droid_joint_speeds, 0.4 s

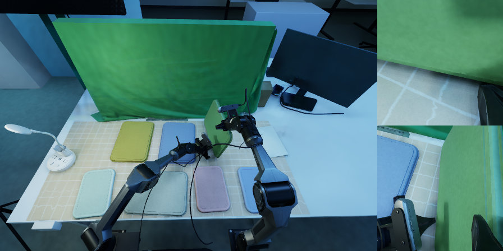R joints 6 100 -91 2 47 -10, 480 -242 233, 61 7 -79, 22 -97 7, 24. L joints -44 152 -124 -40 22 58, 471 -182 12, 39 -68 -62, -89 -45 -7, 0. Camera -43 -36 870, 63 -2 -78, 0 -100 2

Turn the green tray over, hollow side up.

[0.10, -0.01, -0.01, -0.14, 0.02, 0.15, 0.82, 0.01, -0.01, 0.04, -0.17, -0.03, 0.22, 1.00]
